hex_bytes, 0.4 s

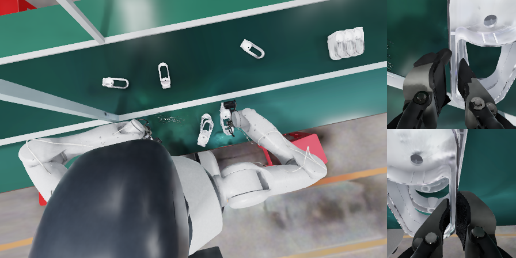R 243 1005 97, 0 100 0, 98 0 20, 6. L -286 1000 34, 0 100 1, -72 1 -70, 6. Camera 1069, 0 100 6, 100 0 0

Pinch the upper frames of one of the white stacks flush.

8048088D980180680DCD580A7FA8E87F87FD7E6CC6
